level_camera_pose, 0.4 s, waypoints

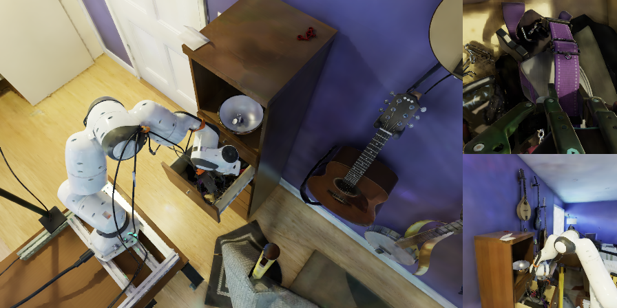R -96 1313 565, -26 95 19, -57 -31 76, 22. Camera 1327, 0 89 45, 100 0 0
R476828391474595519443469576022

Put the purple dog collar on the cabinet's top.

R471781385482597515434477571000
